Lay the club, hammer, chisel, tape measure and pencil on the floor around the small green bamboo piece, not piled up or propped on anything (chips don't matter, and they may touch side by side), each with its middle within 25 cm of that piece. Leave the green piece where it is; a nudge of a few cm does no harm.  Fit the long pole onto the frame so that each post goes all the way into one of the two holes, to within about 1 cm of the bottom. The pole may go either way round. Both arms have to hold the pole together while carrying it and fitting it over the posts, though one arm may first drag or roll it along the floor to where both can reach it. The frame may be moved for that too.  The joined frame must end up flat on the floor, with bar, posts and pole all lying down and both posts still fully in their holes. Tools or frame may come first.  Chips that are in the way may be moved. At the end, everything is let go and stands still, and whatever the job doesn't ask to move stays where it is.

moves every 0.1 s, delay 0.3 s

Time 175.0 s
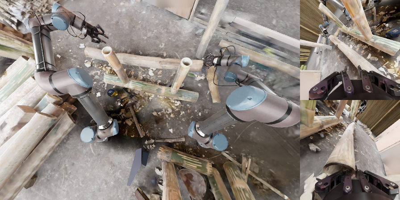C576 R611703393436562546505443582015 L408672423571570496437561453040

R526494495 L487513511496496494500
R526494495 L486513511496496494500
R527494495 L486514512496496494500
R527495495 L486514512495495494500
R527495495 L485514512495495494500
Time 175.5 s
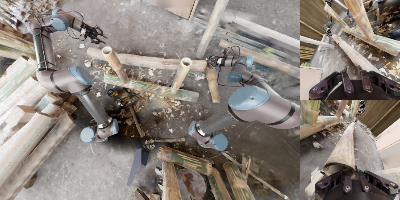C576 R617702391436562546505443582015 L404676427576565496443563448040

R525495495 L487513511496496494500
R525494495 L486513510496495494500
R525494495 L486513510496495494500
R526494495 L485513510496495494500
R526494494 L485513511496495494500
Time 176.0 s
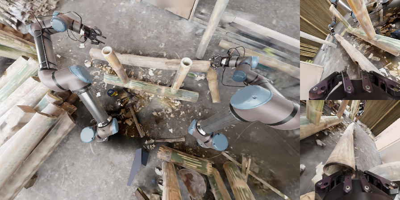C576 R624702389436561546505443582015 L400679430580560496449564442040

R527494494 L484514511496495494500
R527494494 L484514511496495494500
R527494494 L484514511495495493500
R525495495 L485513510496496494500
R525495495 L485513510496496494500
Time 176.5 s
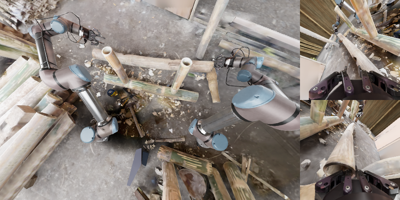C576 R631701388436561546505443582015 L396683433583555498456564437040

R525495495 L485514510496495494500
R525495495 L485515510496495494500
R526496495501500499490 L484516511496495494500
R526496495 L484517511496495494500
R527497494 L483517511496495494500
